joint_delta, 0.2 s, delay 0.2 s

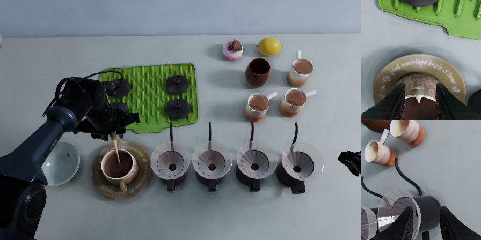R joints -41 69 -38 46 58 -42, 252 -342 161, 57 32 -76, -20 -84 -51, 27. L joints -13 100 -71 -1 66 -24, 324 234 109, 1 1 -100, 22 -98 0, 33. Camera -1 6 862, 44 6 -90, 5 -100 -4

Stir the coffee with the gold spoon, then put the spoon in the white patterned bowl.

R470518447479556506501 L508518490487514513499
